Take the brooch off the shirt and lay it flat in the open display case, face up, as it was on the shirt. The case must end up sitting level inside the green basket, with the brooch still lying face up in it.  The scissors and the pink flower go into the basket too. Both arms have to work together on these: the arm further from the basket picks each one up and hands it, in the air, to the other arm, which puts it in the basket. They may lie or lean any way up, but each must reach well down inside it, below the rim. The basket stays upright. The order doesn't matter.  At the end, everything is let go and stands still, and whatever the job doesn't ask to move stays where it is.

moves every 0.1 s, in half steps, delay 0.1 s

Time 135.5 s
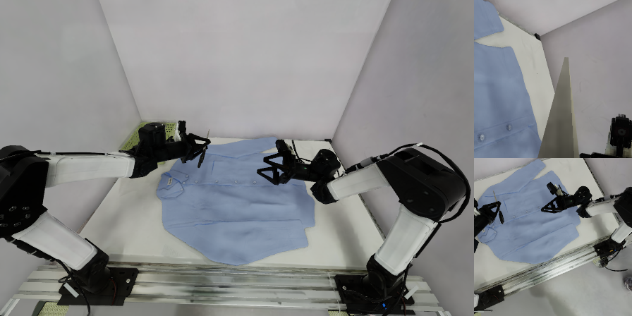C542 R522611361401488506509408463093 L474610390580522556543414474033

R499532502487498494500 L433510561507492542500
R499532502487498494500 L434518563505492541500
R499532502487498494500 L430524565502490542500
R499532502487498494500 L428524561503490544500
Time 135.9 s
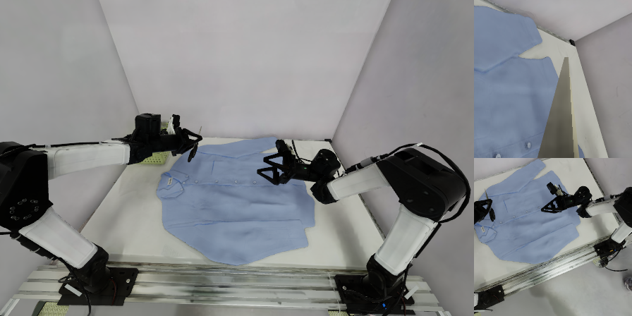C542 R522611361401488506509408463093 L465614398572536559558423476033

R499532502487498494500 L431514560504490543500
R499532502487498494500 L423510565505490544500
R499532502487498494500 L418510566506488546500
R499530502487498494500 L419512565507488545500
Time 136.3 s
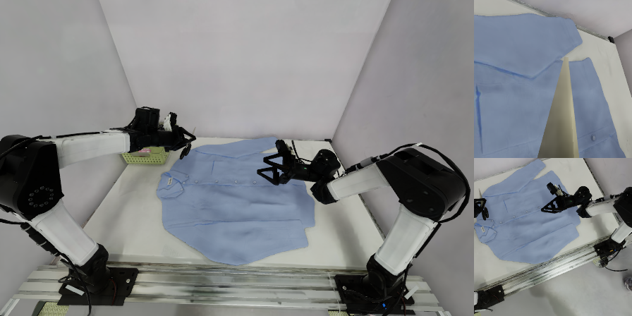C542 R522612361401488506509407464093 L456618407563549560572434479033

R499524502490498496500 L417512563506488546500
R499514502494500498500 L414512564505488548500
R500506500 L421506561505490544500
L415506562506488546500
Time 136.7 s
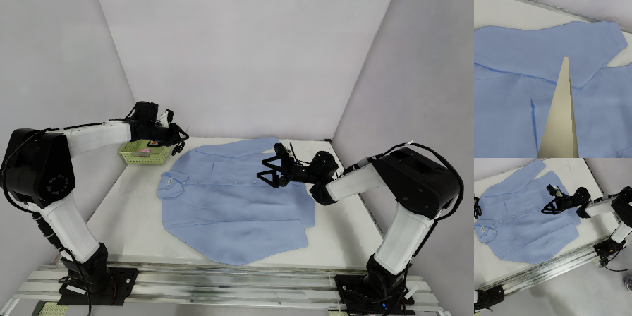C542 R522615361401490506507405468093 L446622415551560562584448482033

L412508560506488546500
L418504559505488544500
L411504562504488545500
L408504563505488548500
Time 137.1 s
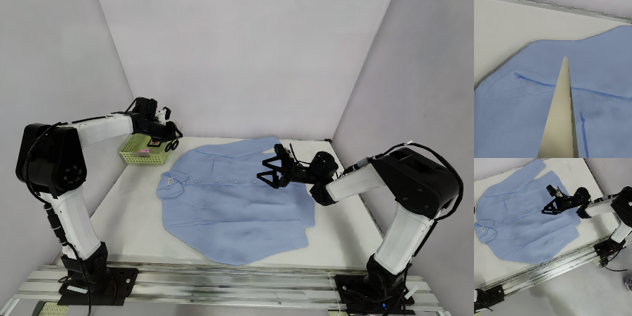C542 R522615361401490506507405469093 L436626423537568563592464485033

L415500560504490545500
L409504558505490544500
L406504559504490543500
L401504563504488543500
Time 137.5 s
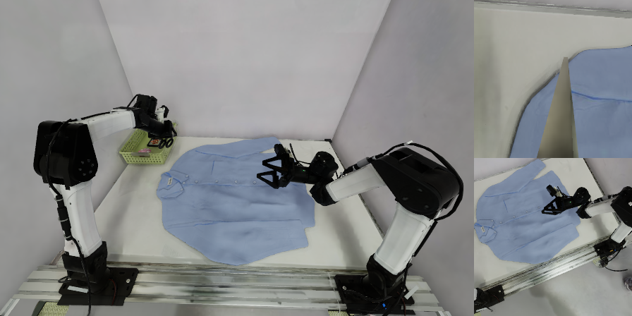C542 R522615361401490506507405469093 L427629431524573564597480487033

L420496548505490534500
L420496544503492528500
L418496543504494524500
L407494557506494525500
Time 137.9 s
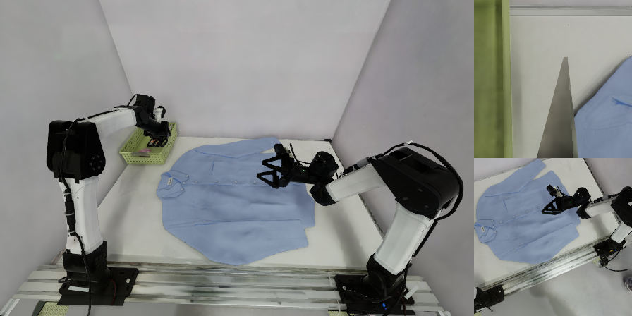C542 R522615361401490506507405468093 L418633438514576564599490489033

L418492547506494520500
L420504544504494517500
L426506543501498513500
L422506552504498509500
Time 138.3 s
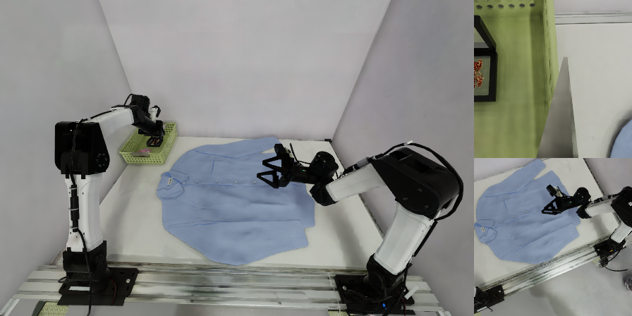C542 R522615361401490506507406468093 L408637445509577564600496491033

L428530549499498509500
L444552536493500507500
L466566528489502507500
L483542520491502506500
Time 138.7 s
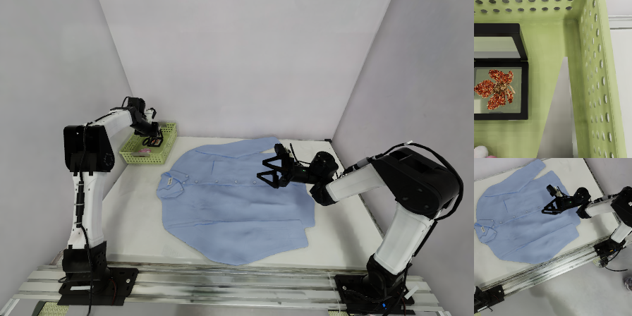C542 R522615361401490507507405468093 L399648452507580560600497492033

L488540516493502507500
L489540514495500508500
L488534519497500508500
L489546517497498508500
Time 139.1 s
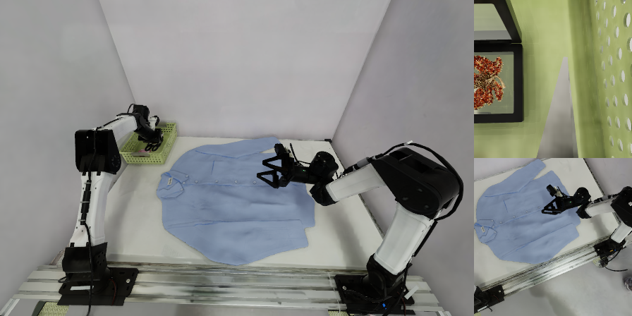C542 R522615361401490507507405468093 L399657453507582556600497491033

L488554511499498509500
L489546510502498508500
L489540510506498509500
L487526513507498507500
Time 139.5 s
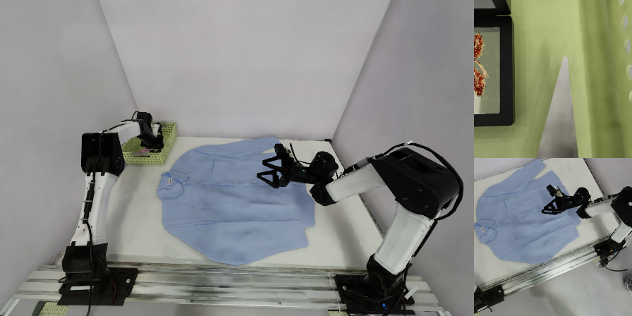C542 R522615361401490507507405468093 L399666452507585553600497491033

L487514513507498507500
L487496518508498505500
L490498512506500506500
L489498510504500505514
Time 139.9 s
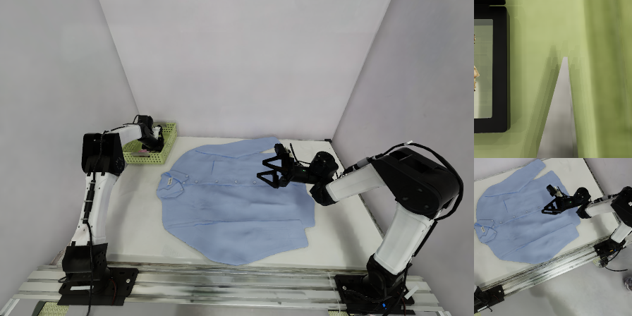C542 R522615361401490507507405468093 L399669453507584554600497491033

L489496510504500505514
L490496508504498505511
L489496507504498505500
L489496507504498505500
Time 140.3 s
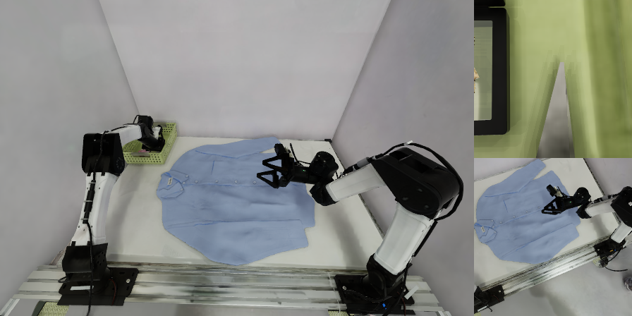C542 R522615361401490507507405468093 L399669453507584554600497491046

L489498507504498505500
L490466505506498506500
L488436504508498505500
L489408502513498506500
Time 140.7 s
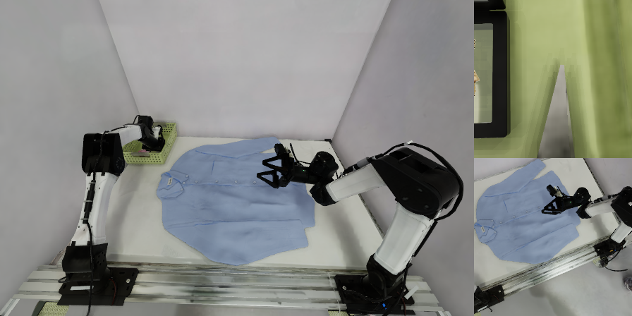C542 R522615361401490507507405468093 L399669453507583555600497491046

L489406502513498506500
L487380494513498506500
L488358490513498506500
L486348481511498505500
L487364483510498506500
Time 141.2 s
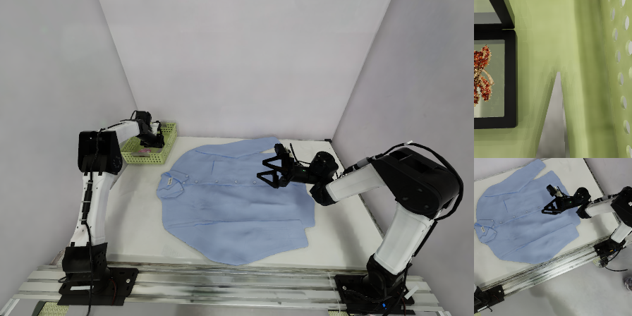C542 R522615361401490507507405468093 L399659452507582557600497491046

L482366472511498505500
L479368463513496506500
L475364453516494505500
L473376457514494504500
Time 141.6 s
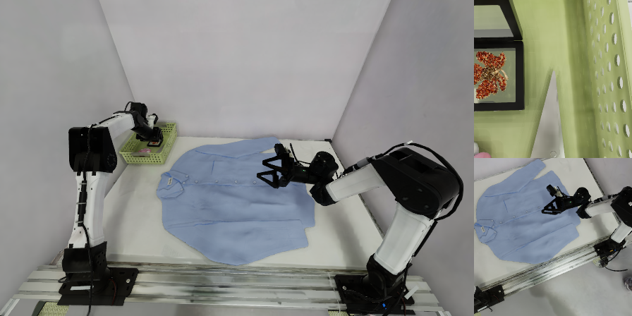C542 R522615361401490507507405468093 L399647447507581558600497491046

L467380455516492505500
L464390451516492505500
L464408441514492504500
L466404450517492504500
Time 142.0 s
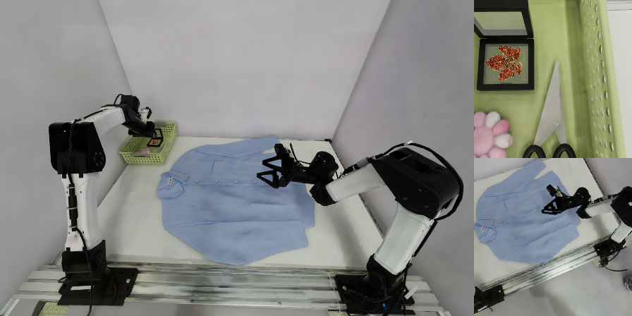C542 R522615361401490507507405468093 L397637439506580560600498493046

L469400464519492503500
L475412479518492505500
L479444492514494504500
L484472499510494504500
